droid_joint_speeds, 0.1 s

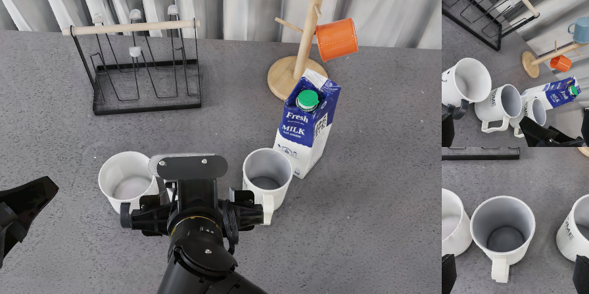R joints 57 108 -95 -40 58 66, 358 28 162, 71 6 -70, 8 -100 0, 90. L joints 1 55 -50 -46 36 -9, 297 212 251, 82 -40 -41, 10 -60 80, 99. Camera 112 -10 683, 53 1 -85, 3 -100 0

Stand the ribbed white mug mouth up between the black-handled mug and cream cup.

done
